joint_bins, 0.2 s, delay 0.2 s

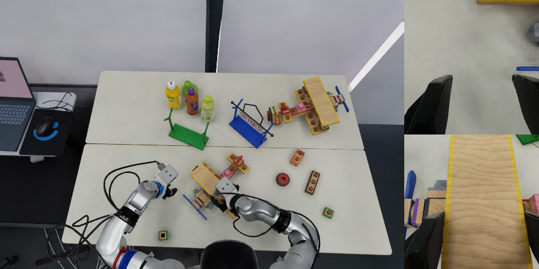R joints -51 -38 46 -22 77 51 -31, 288 11 98, 54 54 -65, 71 -71 0, 63. L joints -52 77 -41 -8 -62 54 -23, 307 182 90, 38 -35 -86, -69 -73 -1, 49. Camera 41 49 1048, 44 2 -90, 2 -100 -2

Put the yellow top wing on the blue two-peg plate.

128 128 128 128 128 128 128 151 129 128 128 127 127 128 129 155
